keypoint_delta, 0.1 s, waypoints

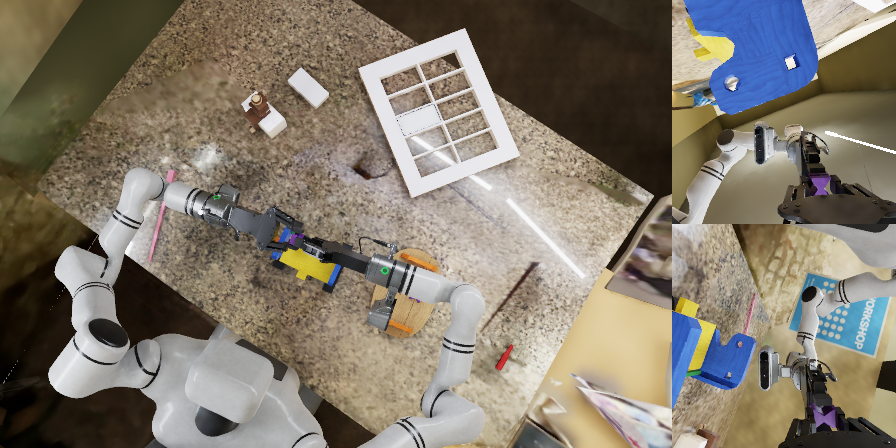R -59 906 67, -93 14 35, -24 -93 -26, 25. L -76 907 75, 93 -14 -35, 29 -33 90, 30. Camera 1163, 1 99 11, 100 -1 0

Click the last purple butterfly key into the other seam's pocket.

R546493479504510494512558510 L478504506501498504499502496
